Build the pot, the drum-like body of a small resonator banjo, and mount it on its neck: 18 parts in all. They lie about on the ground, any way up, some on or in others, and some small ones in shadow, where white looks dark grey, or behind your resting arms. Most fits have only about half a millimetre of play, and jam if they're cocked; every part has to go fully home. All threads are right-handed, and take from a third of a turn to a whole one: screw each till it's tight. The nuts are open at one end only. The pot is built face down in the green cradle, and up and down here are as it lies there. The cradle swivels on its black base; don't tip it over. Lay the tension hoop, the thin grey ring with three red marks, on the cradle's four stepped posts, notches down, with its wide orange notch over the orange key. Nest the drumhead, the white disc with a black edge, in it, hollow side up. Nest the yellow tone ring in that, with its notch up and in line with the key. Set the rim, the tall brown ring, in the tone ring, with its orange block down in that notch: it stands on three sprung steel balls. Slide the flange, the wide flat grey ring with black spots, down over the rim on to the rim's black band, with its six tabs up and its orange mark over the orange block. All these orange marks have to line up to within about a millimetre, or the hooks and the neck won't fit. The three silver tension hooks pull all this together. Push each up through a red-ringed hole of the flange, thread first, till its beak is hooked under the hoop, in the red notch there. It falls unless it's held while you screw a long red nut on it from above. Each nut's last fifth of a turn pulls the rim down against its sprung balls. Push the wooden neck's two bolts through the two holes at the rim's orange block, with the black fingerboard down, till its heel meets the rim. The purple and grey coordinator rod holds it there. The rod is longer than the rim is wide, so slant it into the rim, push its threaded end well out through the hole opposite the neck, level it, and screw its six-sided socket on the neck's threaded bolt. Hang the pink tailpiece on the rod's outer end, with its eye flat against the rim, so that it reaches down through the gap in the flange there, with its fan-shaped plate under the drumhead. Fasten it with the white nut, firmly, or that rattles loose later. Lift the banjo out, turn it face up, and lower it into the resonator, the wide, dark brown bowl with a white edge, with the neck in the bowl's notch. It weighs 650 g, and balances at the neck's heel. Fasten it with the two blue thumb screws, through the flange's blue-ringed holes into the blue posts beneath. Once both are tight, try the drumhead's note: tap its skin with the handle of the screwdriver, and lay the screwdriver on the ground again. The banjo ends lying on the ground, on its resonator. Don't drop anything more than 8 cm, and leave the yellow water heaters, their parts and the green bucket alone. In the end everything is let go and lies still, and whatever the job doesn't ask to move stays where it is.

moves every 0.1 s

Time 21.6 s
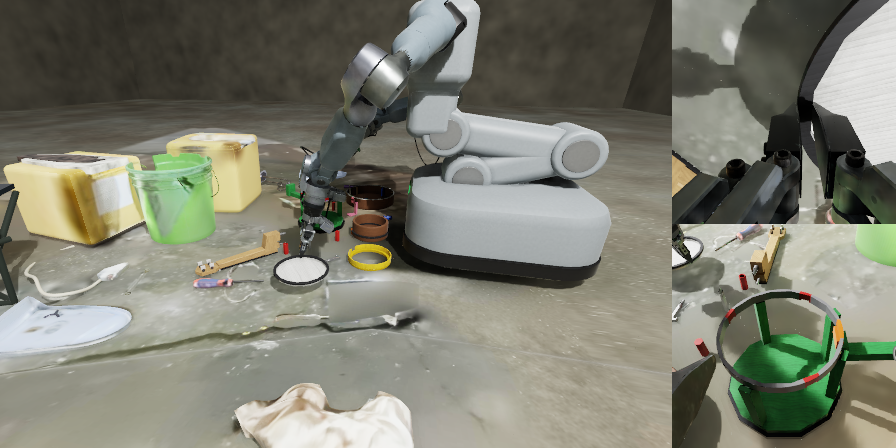C524 R500585620442550435426500567102e631523669 L473637494475597496513500401008e525502440

L506476519500518500492
L508464531501527500492
L511458537501532500492
L512454539501533500492
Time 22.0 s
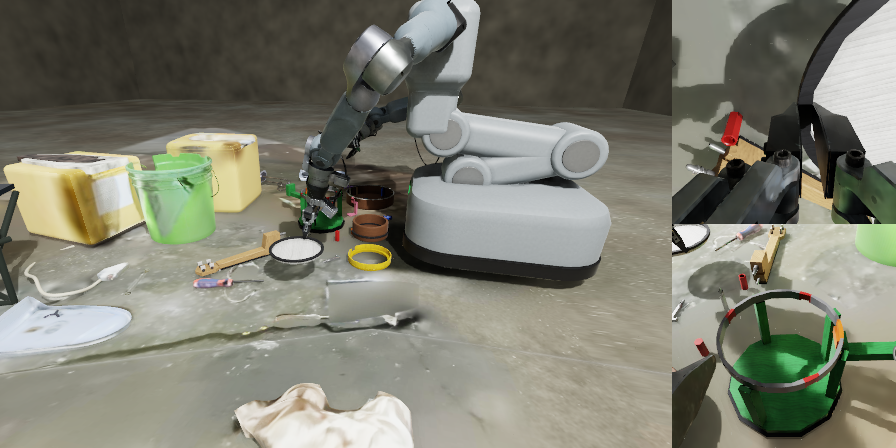C524 R500585620442550435426500567102e631523669 L476623505476597506474499404008e526495437

L512454540501533500492
L511456540501533500492
L511459540501533500492
L513470545501533500492
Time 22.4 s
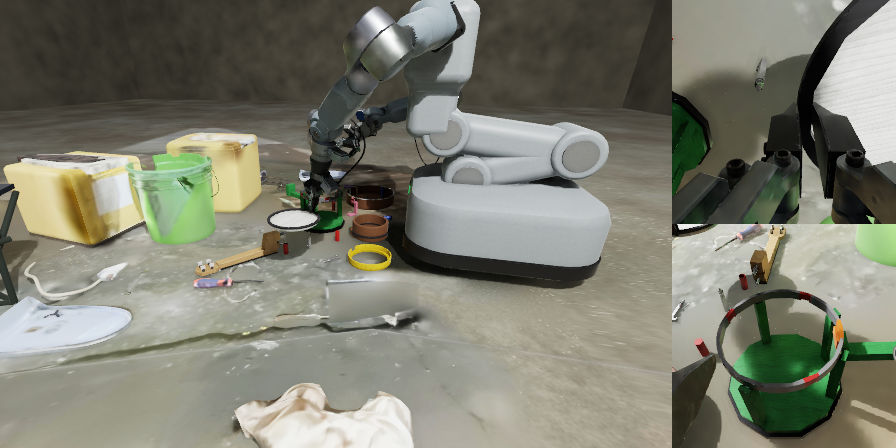C524 R500585620442550435426500567102e631523669 L481607521482597517432500427008e524489437

L515480549501533500492
L518491554501533500492
L518497555501533500492
L518500554500533500492
